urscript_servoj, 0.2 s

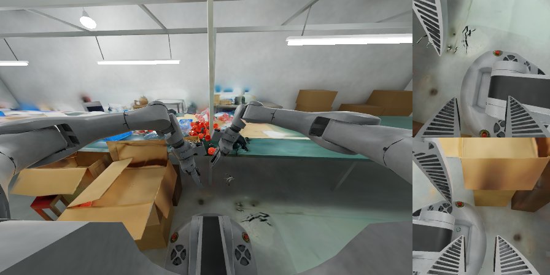R joints -5 -36 -81 -84 24 -38 69, 305 -15 113, -3 44 -90, 100 7 0, 45. L joints 8 53 78 -122 -49 72 -37, 198 60 92, 7 -34 -94, -98 -20 0, 76. Base. Camera -241 23 565, 89 0 -45, 0 -100 0
servoj([-0.0944, -0.6330, -1.4197, -1.4596, 0.4136, -0.6633, 1.2059]) # right
rq_move(159) # right
servoj([0.1479, 0.9314, 1.3536, -2.1317, -0.8534, 1.2551, -0.6473]) # left
rq_move(94) # left
set_base([0.000, 0.000, 0.0000])

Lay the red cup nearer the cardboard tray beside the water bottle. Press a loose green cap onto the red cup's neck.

rq_move(90) # left
set_base([0.009, -0.003, 0.0050])
